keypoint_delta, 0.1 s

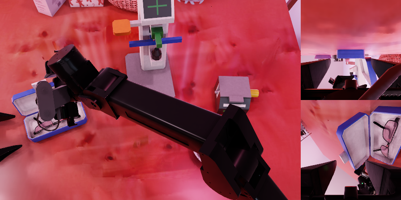R -243 600 360, -71 62 34, 12 58 -80, 59. L -350 682 284, 83 42 37, -40 -1 92, 87. Camera 711, 0 88 48, 100 0 0

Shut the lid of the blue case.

R500500499495497499497500491 L500500500498499504502500496
